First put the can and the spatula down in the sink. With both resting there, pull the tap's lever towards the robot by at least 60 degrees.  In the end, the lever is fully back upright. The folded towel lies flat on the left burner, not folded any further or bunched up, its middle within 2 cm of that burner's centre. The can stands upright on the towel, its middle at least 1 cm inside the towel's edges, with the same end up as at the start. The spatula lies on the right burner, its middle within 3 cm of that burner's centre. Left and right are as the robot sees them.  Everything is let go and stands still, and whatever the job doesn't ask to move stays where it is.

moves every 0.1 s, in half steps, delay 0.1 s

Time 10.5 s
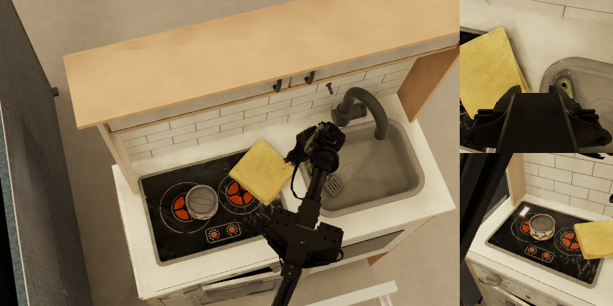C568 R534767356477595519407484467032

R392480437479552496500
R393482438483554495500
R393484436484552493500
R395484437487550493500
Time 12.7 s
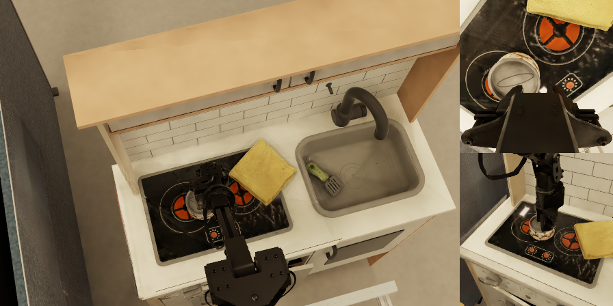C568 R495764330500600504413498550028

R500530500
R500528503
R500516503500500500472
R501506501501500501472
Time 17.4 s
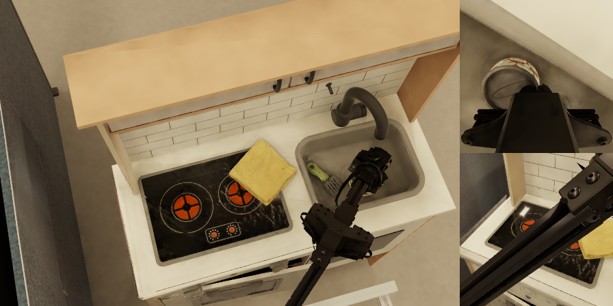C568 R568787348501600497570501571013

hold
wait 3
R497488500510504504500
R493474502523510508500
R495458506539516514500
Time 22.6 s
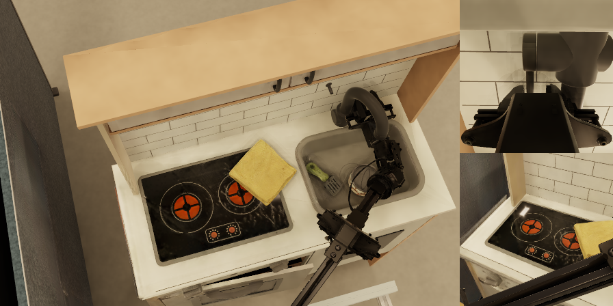C568 R568758388473496596596501527025

R506500497500500500495
R506500497500500500495
R506498497500500500495
R506500497500500500495
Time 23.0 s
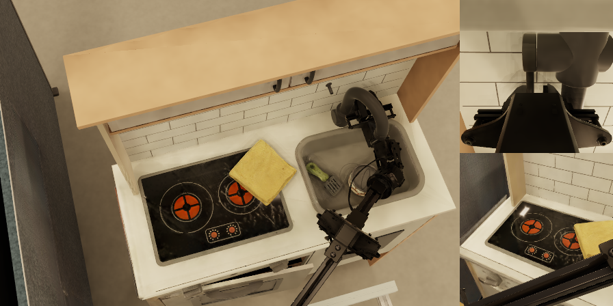C568 R568758388474496596596502526017

R504500498500500500495
R503502497500500500495
R501502499500500500495
R500502500500500500495
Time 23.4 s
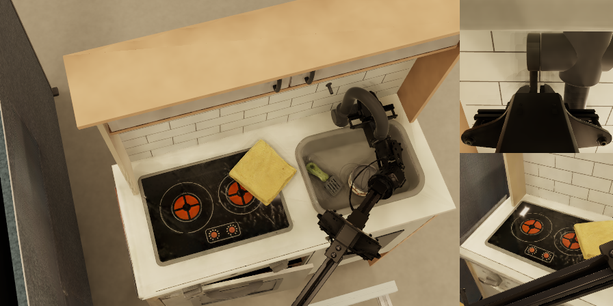C568 R569758388474496597597502526012

R500500500500500500495
R497500500500500500495
R496500502500498500495
R499500501500500500495
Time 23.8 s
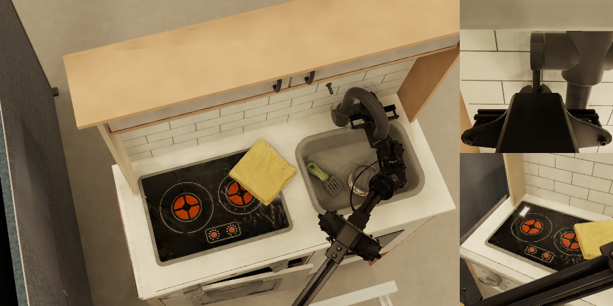C568 R570758387475496597597502525007

R497502500500500500495
R501508484496500499508
R506512470491500497500
R510516463489500498500
R510518463487498496500
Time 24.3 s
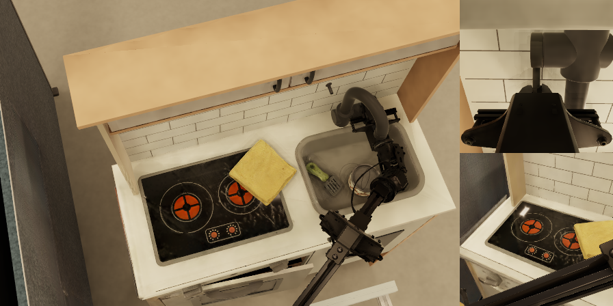C568 R570759385475499597597502525007

R510522466486498495500
R509524467484498493500
R508528471483500495500
R508530474481500494500
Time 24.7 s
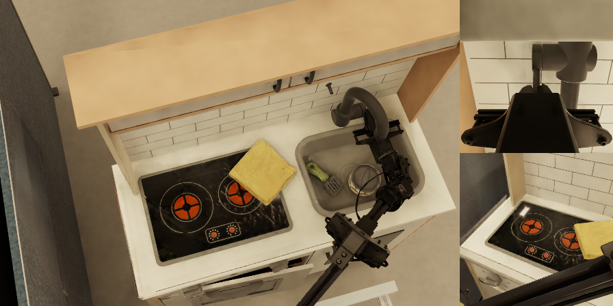C568 R572762380475508596597502525008

R505530477481500494500
R506532479480500495500
R504534484480500495500
R502536486480500495500
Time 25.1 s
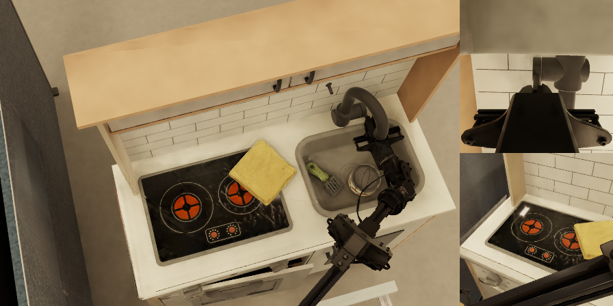C568 R572766378475519595597500526008

R500526489486498498500
R501516490493500499500
R500514492
R500514492
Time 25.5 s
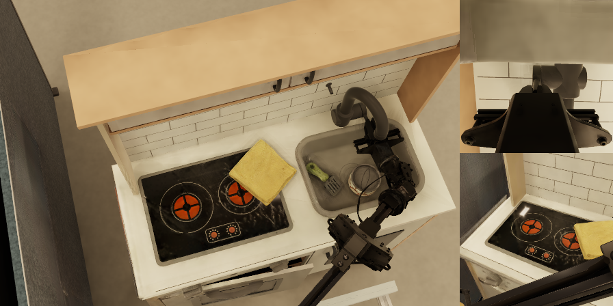C568 R573768377475524594597499526007

R500512492
R500514492
R500510492
R500510494
R498506496
R499504499
R500504497
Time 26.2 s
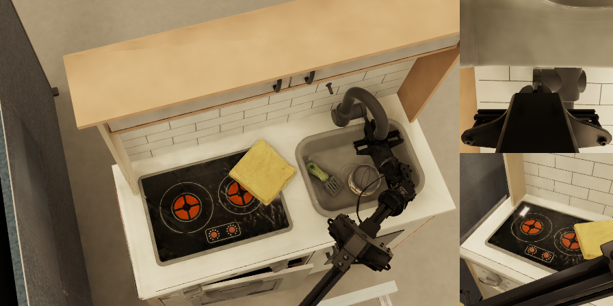C568 R573769377475525594597500525007

R500502497499500501514
R500504497499500501509
hold
R507488507
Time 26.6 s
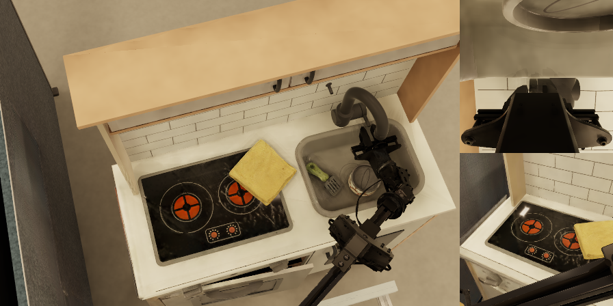C568 R572772375475529592597501526018

R504486507
R502490504
R503494503
R500500497497500497500
R495508490491500497500
R497506492494500497483
R497504494499498499483
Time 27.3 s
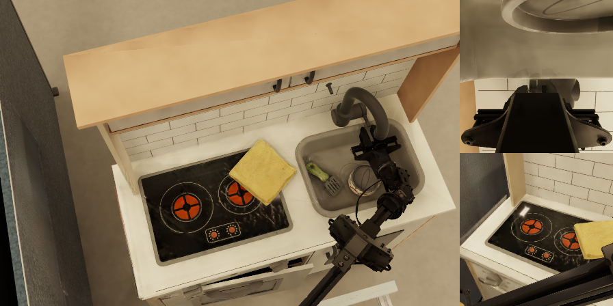C568 R573772375476530592597501525012

R496504496499498501494
R491502497499496501494
R493502496500496500494
R489504506
R488502516
R488488519507496501494
R484484520513496504494
R484472520520496505494
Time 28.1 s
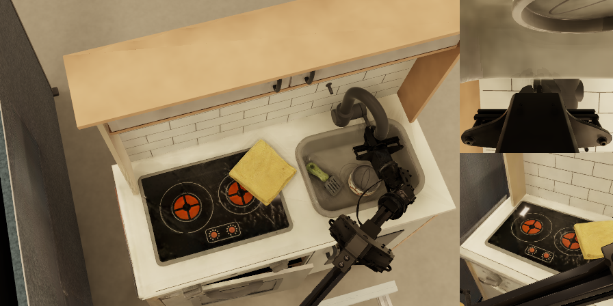C568 R573772375477530593597501524007

R484462520524496506493
R482458522524496506493
R480450525526496505493
R478446529526494505493
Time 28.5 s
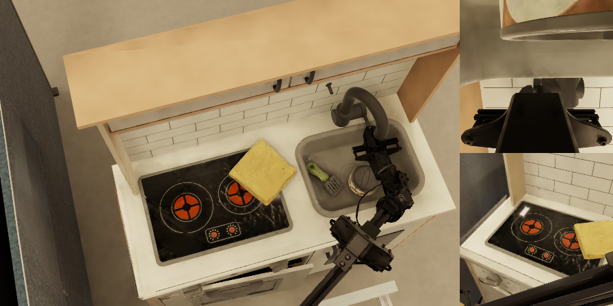C568 R573773375477521595597504522007

R477438533527494503493
R479436537526494502493
R476436543525492499493
R475442545521494498493
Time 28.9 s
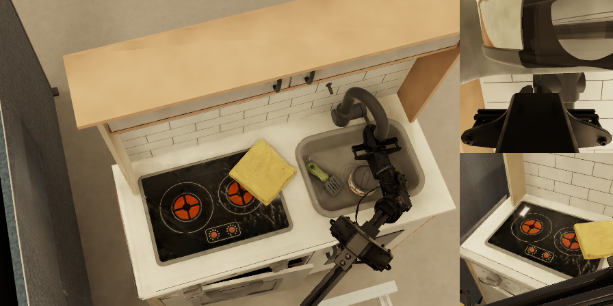C568 R573771375477512597597506523007

R476446546516496498493
R473454543513496498493
R473462540508496497493
R476470535507496498493
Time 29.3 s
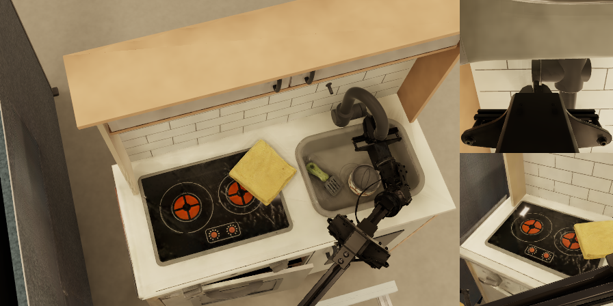C568 R572766379475504597597504525007

R478474529507496498493
R478476523506496500493
R479478522
R479478522
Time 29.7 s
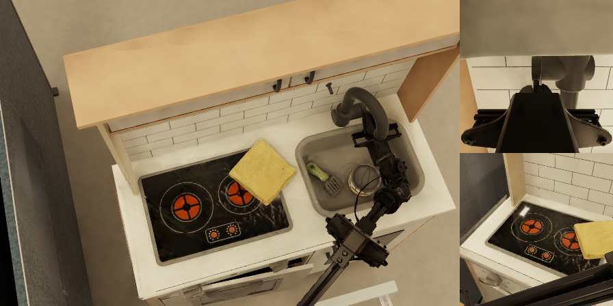C568 R572765380475504597597503525007

R481478520
R481478520
R479478522
R481478520
R485484516504498498514
R489490512504496498509
R490490499503496500507
R502494477
R509490467500500497500
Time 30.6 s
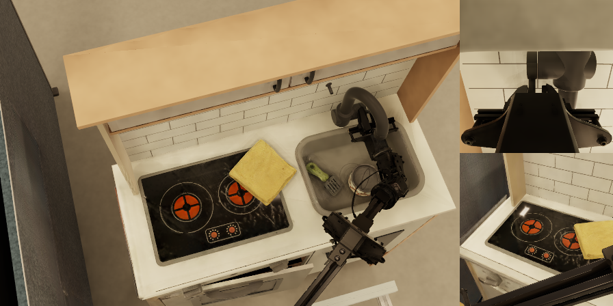C568 R570763382474502597597503526017

R507492463
R507492469499500499500
R508494474
R505492486500498497483
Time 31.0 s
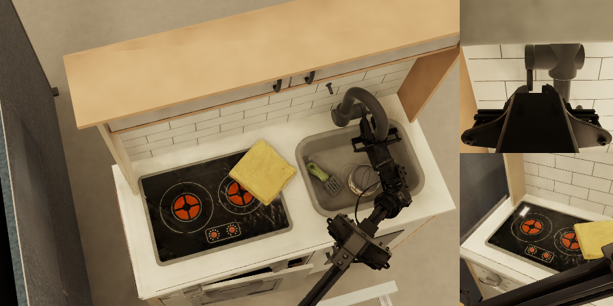C568 R570763376474503596596504526017

R505494494500500497483
R506494497500500497494
R504494498
R503494497
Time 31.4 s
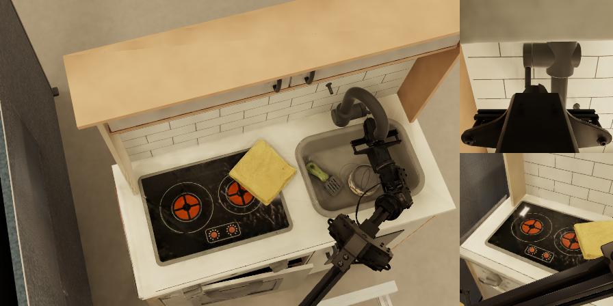C568 R570762375473503596596503527000

R503496497
R504496498
hold
hold
hold
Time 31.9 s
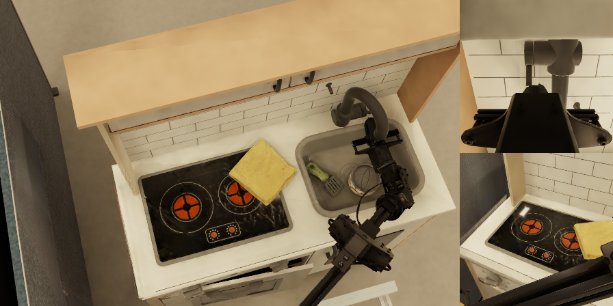C568 R571762375473503596596503527000

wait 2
R497500509
R495502517
R491502522
R488502524
R488506527
R485508527
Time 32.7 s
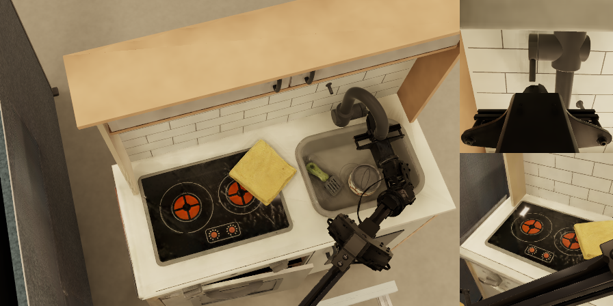C568 R571759378473502596596500527000

R487510526
R487510526
R487514523499502504500
R487516523
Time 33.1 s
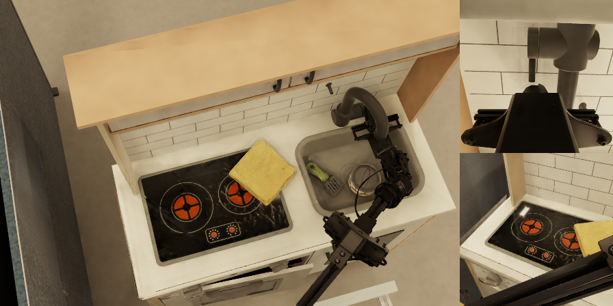C568 R570758382472501596596499528000

R488516516
R490518507
R493520504
R493520504
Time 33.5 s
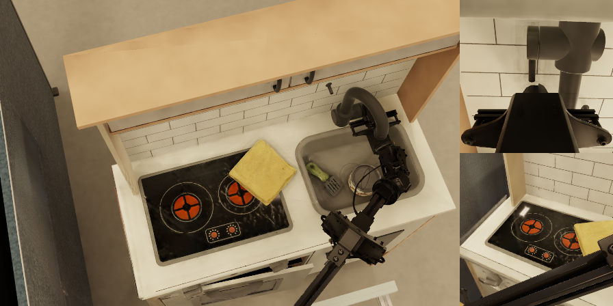C568 R569757383473500596596499527000

R493518504
R493520504
R493516504
R493518504
R497518492
R501518479
R503512476
R505506474
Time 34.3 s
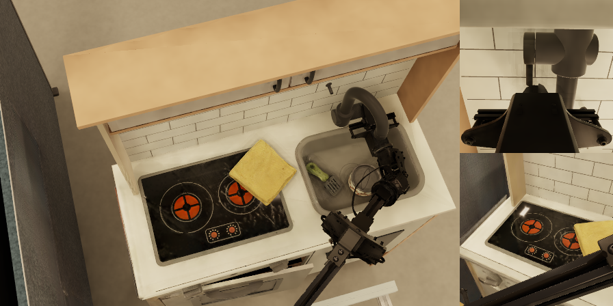C568 R569760382473502596596501527000

R507496484
R508494491
R506488497
R503490500
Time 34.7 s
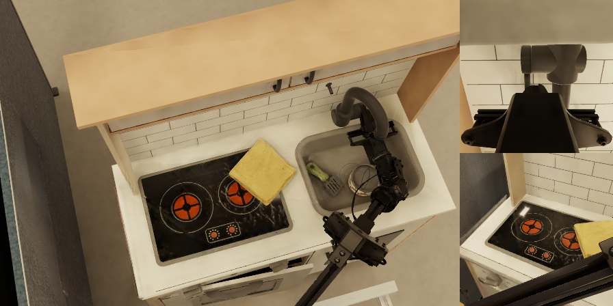C568 R569762380474504596596503526000

R503492500
R503490500
R503494500
R504494498
hold
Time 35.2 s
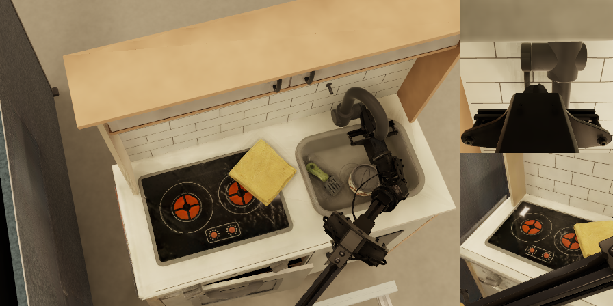C568 R569762380473503596596503527000

hold
hold
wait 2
R501502490503500491500
R502506480505498480500
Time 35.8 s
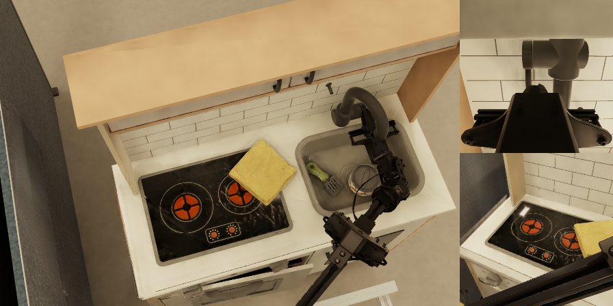C568 R569761379473502596596499527000

R509506464507498466500
R513506451508500453500
R515506440509500443500
R515504437511498436500
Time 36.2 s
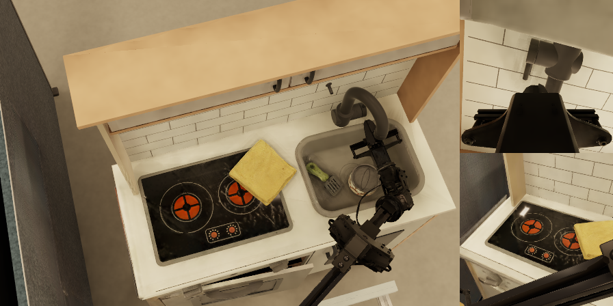C568 R570763372473503596592471527000

R504504440505492436514
R497504445502488436505
R486500454499482436500
R479498461495480438500
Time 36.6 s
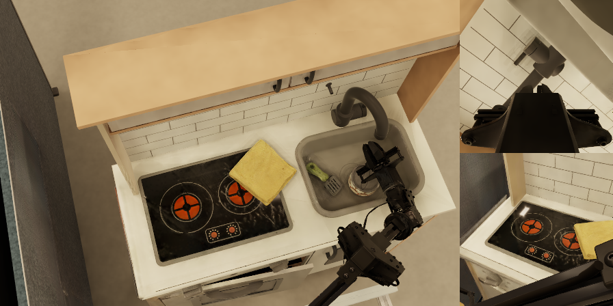C568 R570765361469513594565431531004

R469498471488476440506
R463498479484472441506
R457496484481470441506
R453494489480468443505
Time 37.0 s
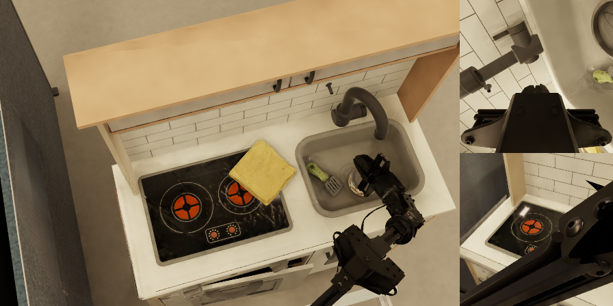C568 R565765354463534586524414545003

R446494493480466443505
R442494498478466441500
R443494496478464441500
R439492495480462443500
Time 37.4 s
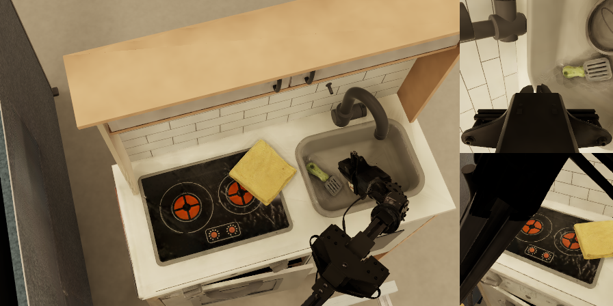C568 R558765351465562570478422559006

R436492495483458445505
R432492494483456448505
R431492495486452451506
R428492495487446455500
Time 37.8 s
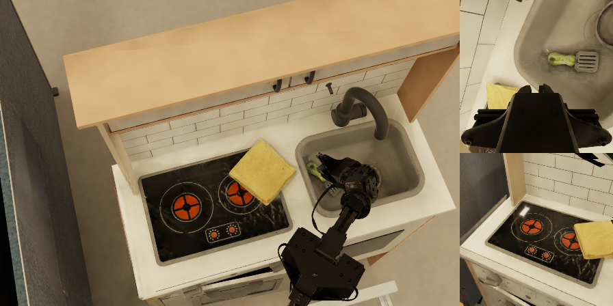C568 R548764348476583551434448554011

R425494493487442461505
R426494494489440465500
R429494494489436471500
R429494491489434476500
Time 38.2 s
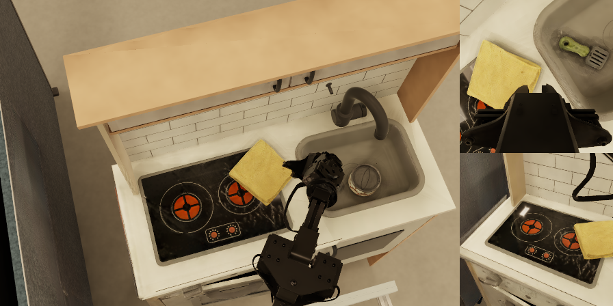C568 R537763347484592535407474526017

R432494491491432478505
R432494491491432478505
R430496490488432478505
R430496490488430478500
